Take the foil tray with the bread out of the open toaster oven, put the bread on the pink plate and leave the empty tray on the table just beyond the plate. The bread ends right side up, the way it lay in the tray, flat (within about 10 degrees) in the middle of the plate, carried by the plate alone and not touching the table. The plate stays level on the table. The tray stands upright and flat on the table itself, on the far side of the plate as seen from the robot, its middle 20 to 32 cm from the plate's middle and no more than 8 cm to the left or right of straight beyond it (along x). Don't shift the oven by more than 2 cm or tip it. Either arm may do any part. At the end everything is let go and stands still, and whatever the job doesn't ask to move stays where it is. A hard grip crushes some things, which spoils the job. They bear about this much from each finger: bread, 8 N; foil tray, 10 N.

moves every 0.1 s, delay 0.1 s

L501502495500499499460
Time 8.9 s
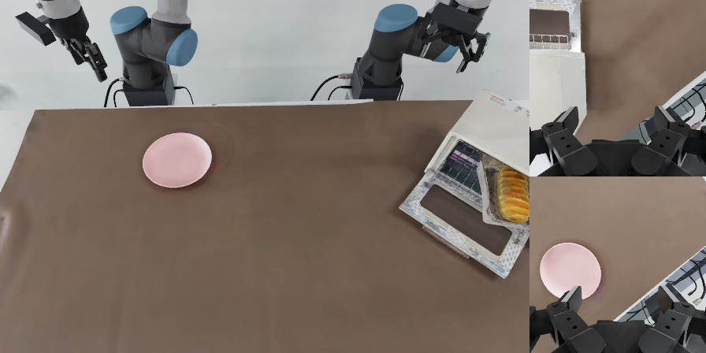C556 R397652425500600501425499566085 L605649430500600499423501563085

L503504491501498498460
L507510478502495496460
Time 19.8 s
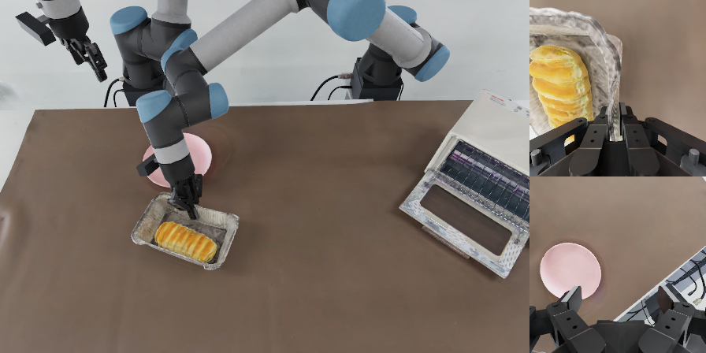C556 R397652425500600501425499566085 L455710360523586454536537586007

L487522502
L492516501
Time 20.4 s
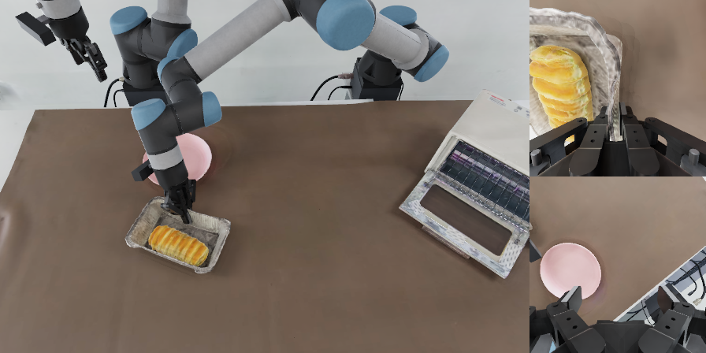C556 R397652425500600501425499566085 L451716360522586453537537585007

L499503499
L500503500
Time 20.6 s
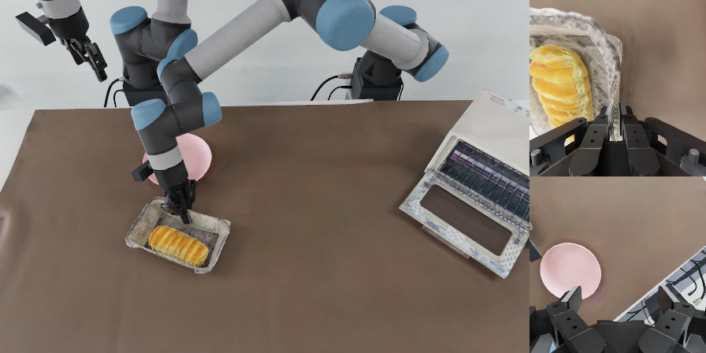C556 R397652425500600501425499566085 L451716360522586453537537585007

L500502500
hold
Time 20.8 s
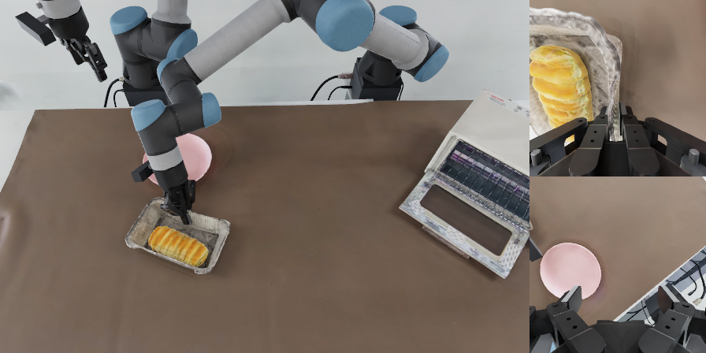C556 R397652425500600501425499566085 L451717360522586453537537585007

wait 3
L500502500
L500503501
L500508501
L500511502
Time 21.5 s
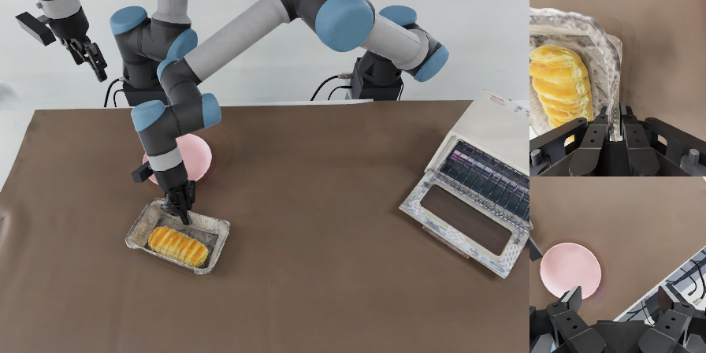C556 R397652425500600501425499566085 L450717360522586453537537585007

L501512502
L501512502
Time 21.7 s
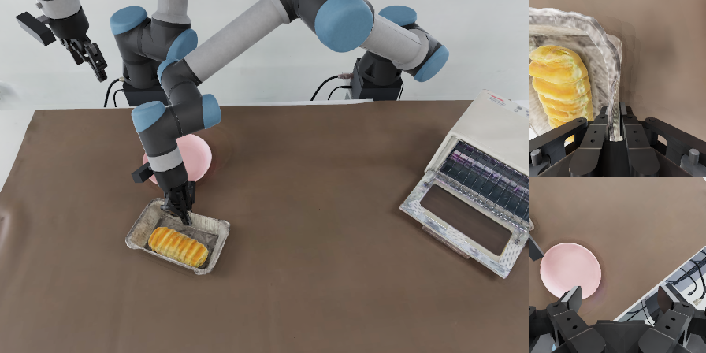C556 R397652425500600501425499566085 L450718360522586453537537585007

L501509501
L501506501
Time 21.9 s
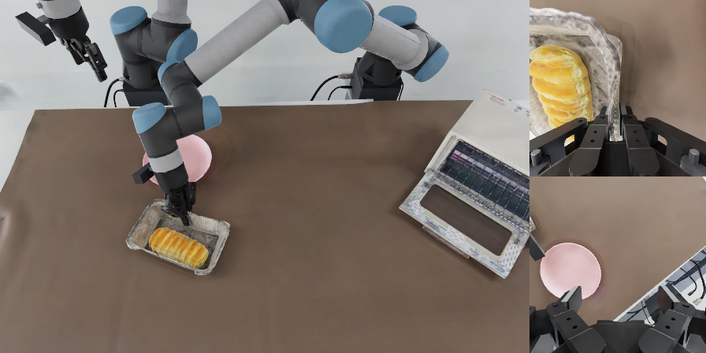C556 R397652425500600501425499566085 L450720360522586453537537585007

L501504501501500499519
L501502501501500499519
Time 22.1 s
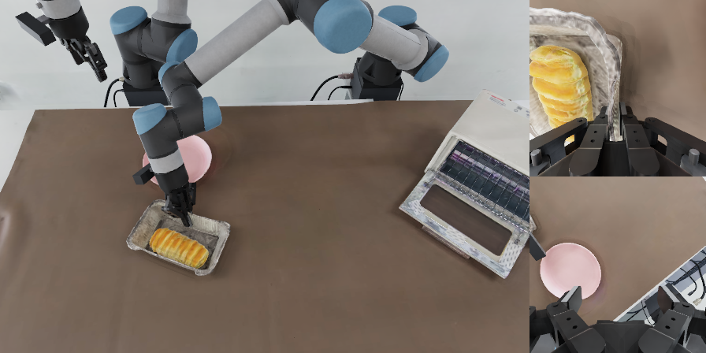C556 R397652425500600501425499566085 L450720360522586453537537585007

L501502501501500499519
L500501500500500500519
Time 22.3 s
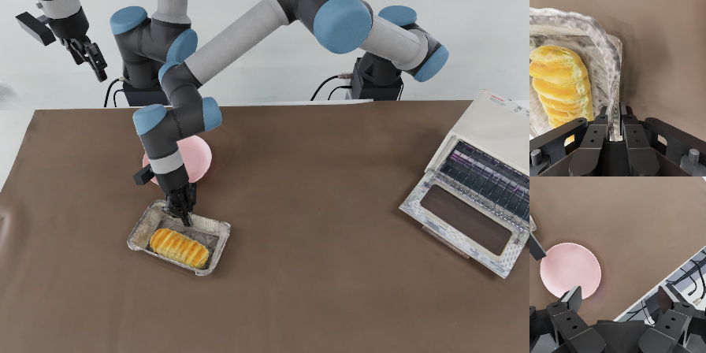C556 R397652425500600501425499566085 L451721361523586454537536585013

L500500500500500500513
hold
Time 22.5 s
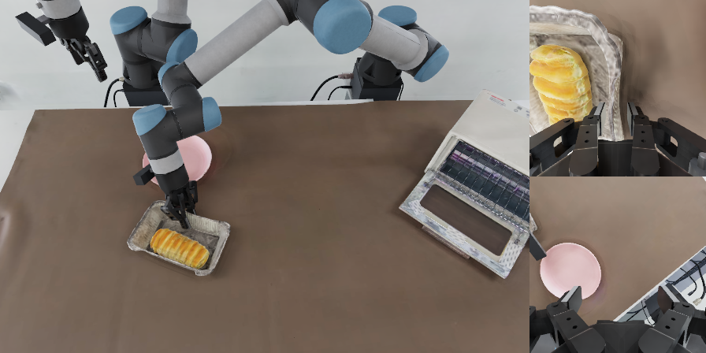C556 R397652425500600501425499566085 L451721361523586454537536585026

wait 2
L501494502
L502488504
L504471510
L507455516
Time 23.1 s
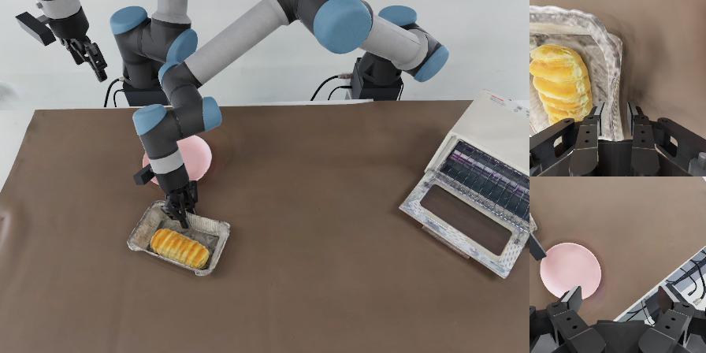C556 R397652425500600501425499566085 L451720361523586454538536585026

L514442521
L520433524
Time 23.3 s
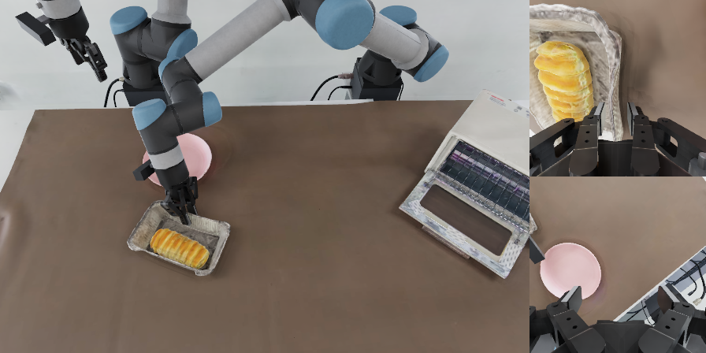C556 R397652425500600501425499566085 L452714363523586454538536585026

R503502496500502500483 L539434526
R505504492499504500483 L555438527
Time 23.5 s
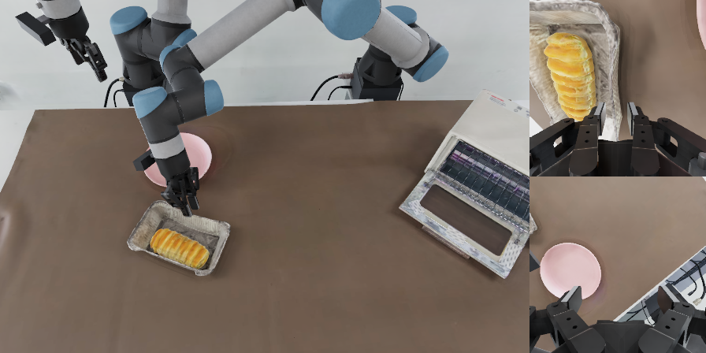C556 R397652425500600501425499566085 L453709365523586454538536585026

R513510481498509500483 L575447526
R520515470497514500490 L589454525
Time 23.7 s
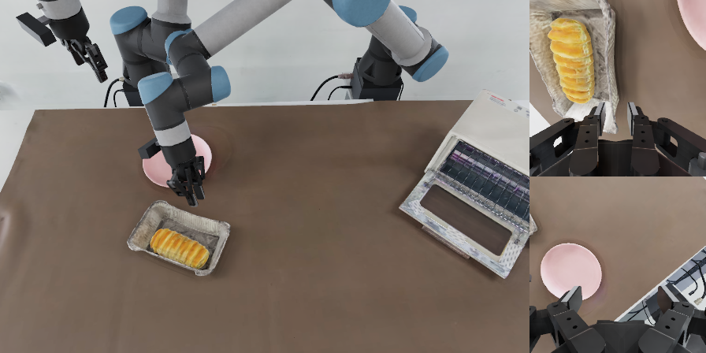C556 R397652425500600501425500567077 L459701368523586454538536585026

R531523455496522499500 L600460524
R540530443495528499500 L606464523
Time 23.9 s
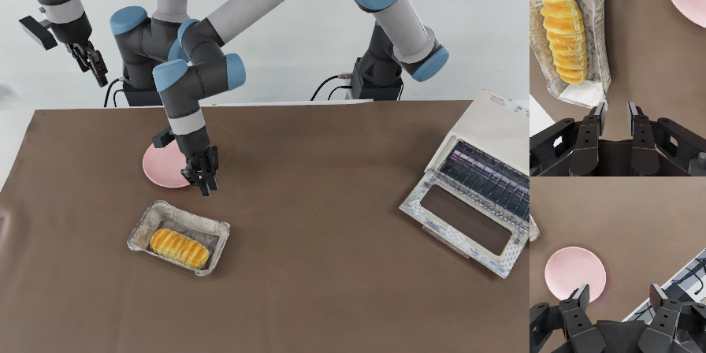C556 R400654420500600499430500572068 L472695372523586454538536585026

R548536432494533498500 L609466522
R553539426493536498500 L610468522
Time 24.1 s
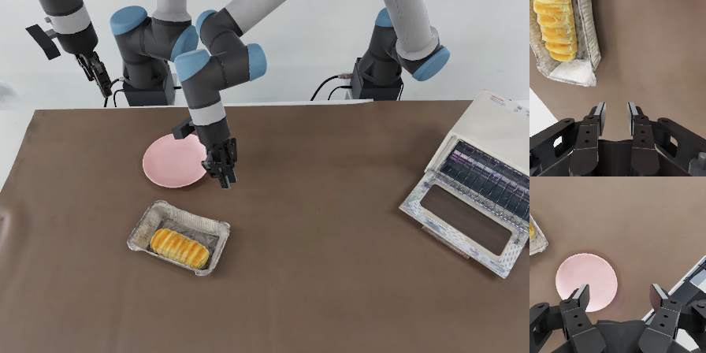C556 R404658413500600497440502580068 L484691375523586454538536585026

R556541422492538498500 L610468522
R558541419492539499500 L610469522
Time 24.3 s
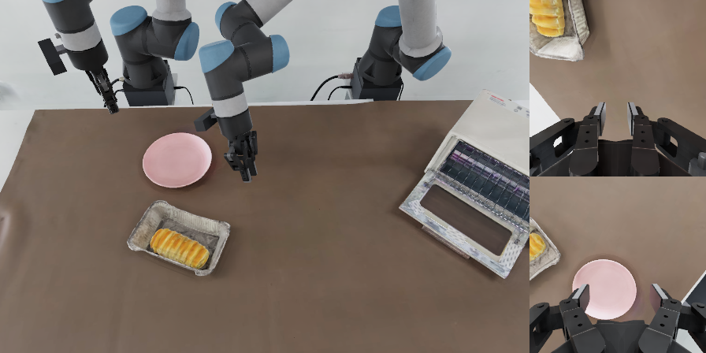C556 R411663404500600495453505588068 L497687378523586454538536585026

R559541418492540499500 L603471521
R559541417492540499500 L597473520
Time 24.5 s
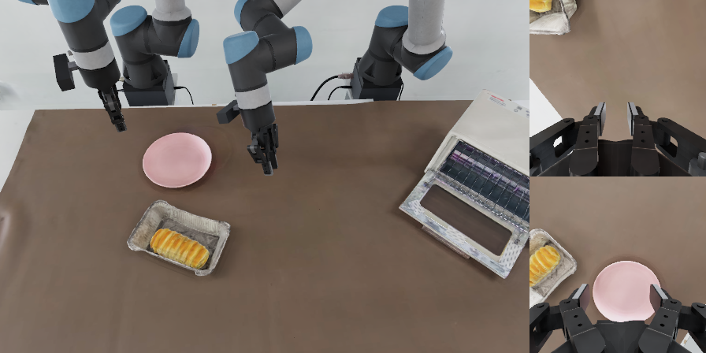C556 R416667397500600492464507593068 L507684380523586454538536585026

R559542417492540499500 L576479516
R558542417492540499500 L558484512
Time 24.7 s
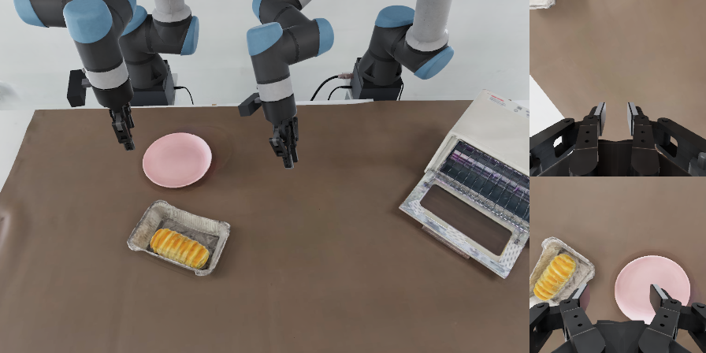C556 R424673385498599489484511598068 L521681383523586454538536585026

R558542417492540499500 L539489508
R558543418491540499500 L525492505
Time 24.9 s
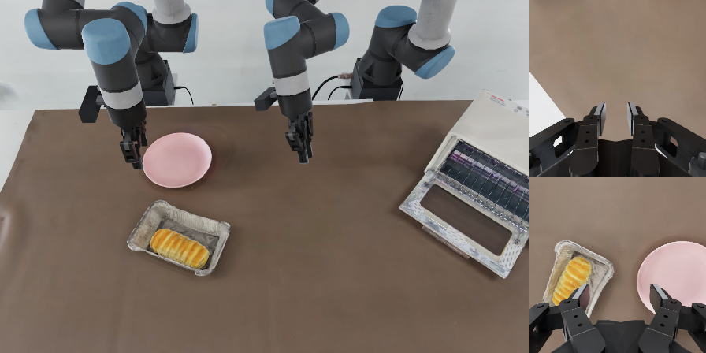C556 R431678375496599486500514599068 L527679384523586454538536585026

R552545423491539499500 L515495503
R547548428492538498500 L509496501
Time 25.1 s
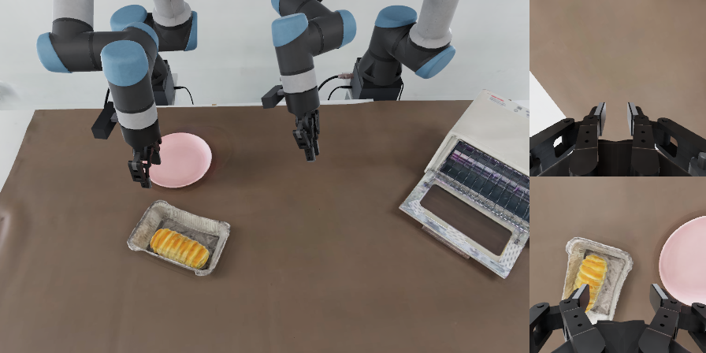C556 R436682368495599484513516598068 L529679384523586454538536585026

R537551439493530499500 L506497501
R528553449495522499500 L504498500
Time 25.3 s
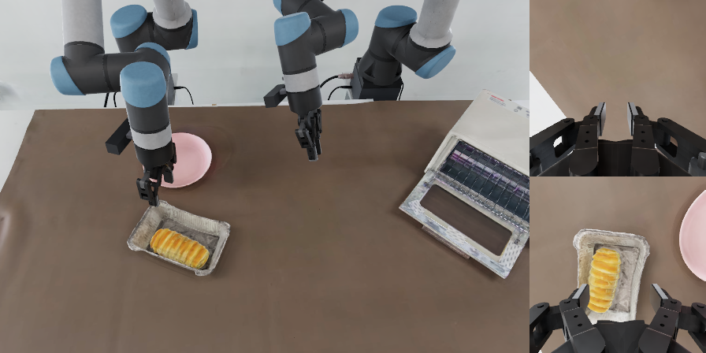C556 R442687360492598482528519594068 L530678385523586454538536585026

R519554460497513499500 L503498500
R512555468498507500500 L503498500
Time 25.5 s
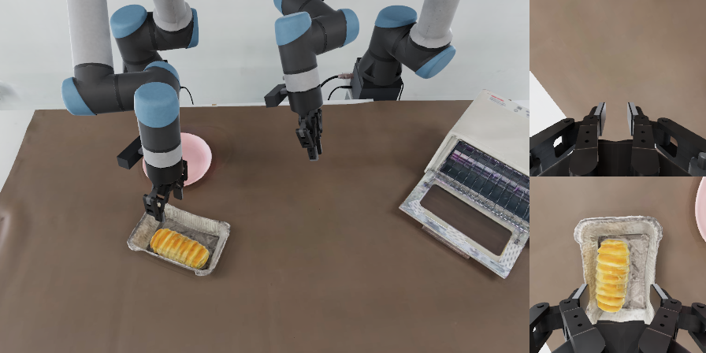C556 R446695352491598481539521589068 L530678385523586454538536585026

R506546477499504500500 L502499500
R503536484
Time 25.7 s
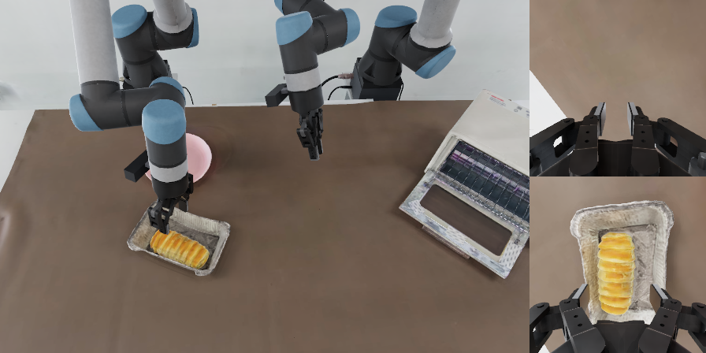C556 R447700350490598480541522589068 L530678385523586454537536585026

R501525490
R500516493
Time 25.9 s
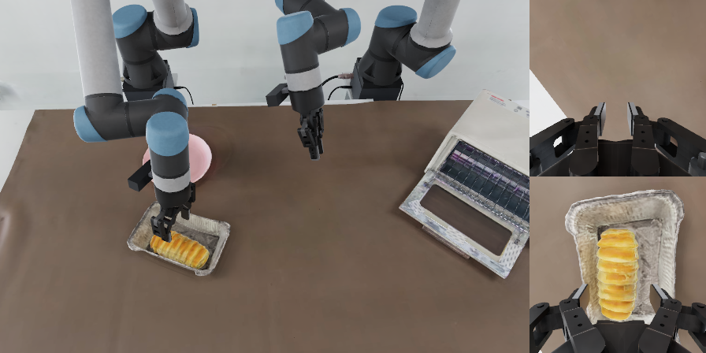C556 R447706347490598480542522588068 L531678385523586453537537585026

R500510495
R500505496
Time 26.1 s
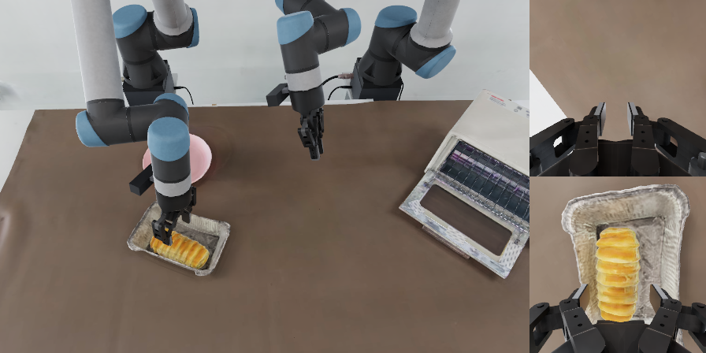C556 R447708347490598480542522588068 L531678385523586453537537585026

R500503497
R500501497
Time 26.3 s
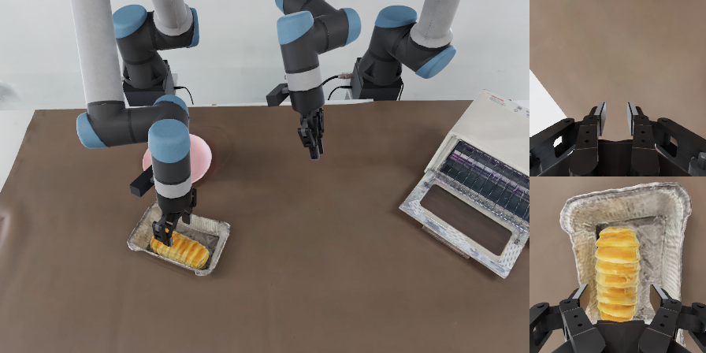C556 R447708347490598480542522588068 L531678385523586453537537585026

R500500497
R500500498
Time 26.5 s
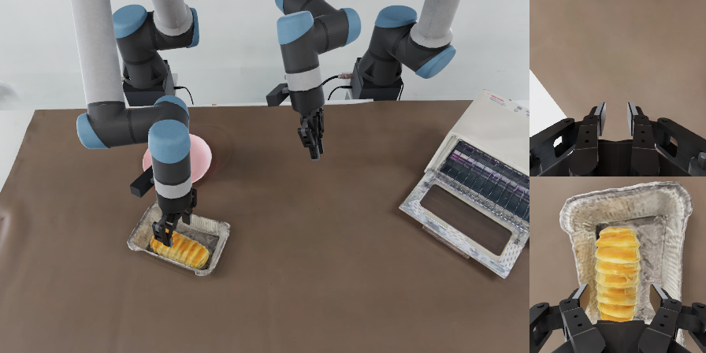C556 R447708347490598480542522588068 L531678385523586453537537585026

hold
hold
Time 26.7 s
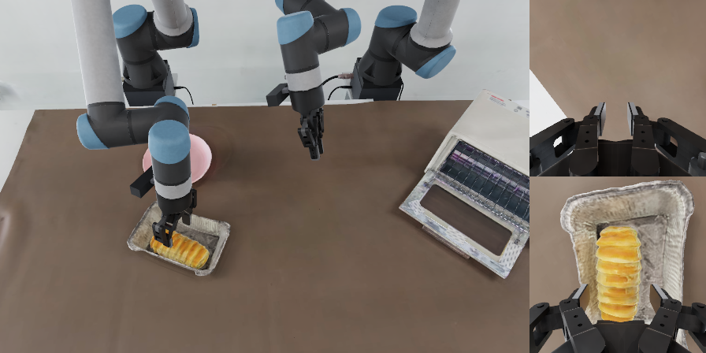C556 R447708346490598480542522588068 L531678385523586453537537585026

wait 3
R500505499
R501509498
R500519496
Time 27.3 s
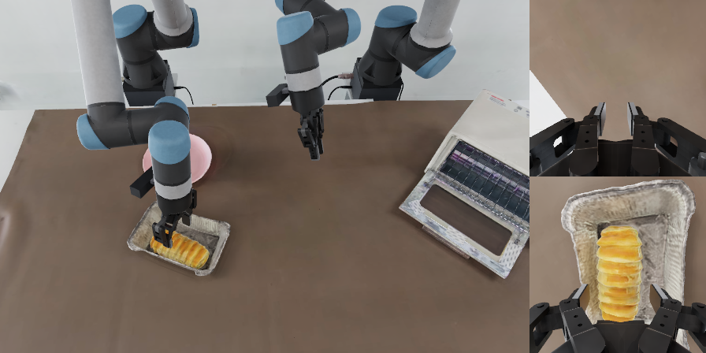C556 R447709346490597480542522588068 L531678385523586454537536585026

R500528495
R499531494
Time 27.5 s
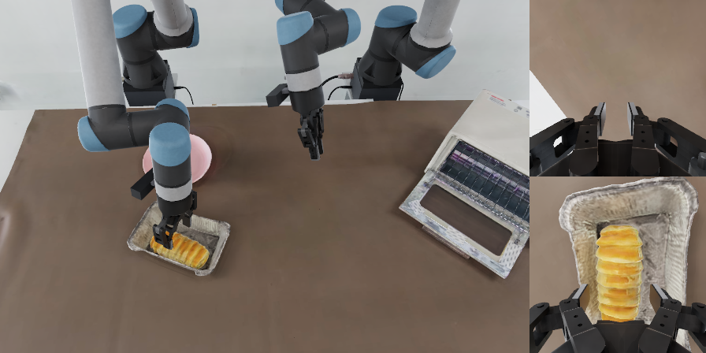C556 R448711345490597480542522588068 L531678385523586454537536585026

R498532494
R498527495
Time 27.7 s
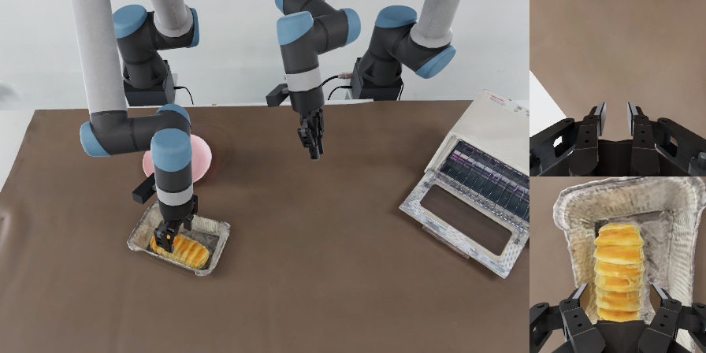C556 R448715344490597480543522588068 L531678385523586454537536585026

R497523496
R498517498
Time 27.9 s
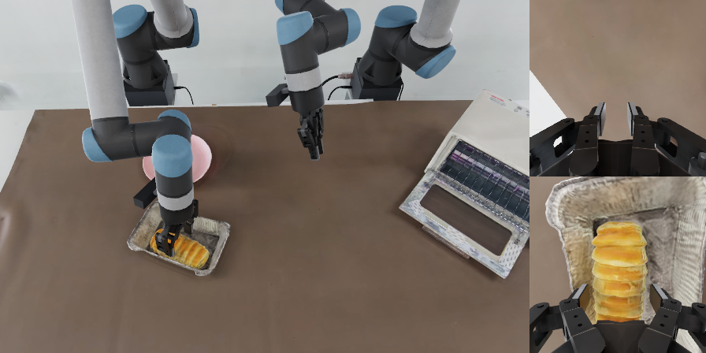C556 R447717344490597480543523588068 L531678385523586454537536585026

R498512499
R499508500
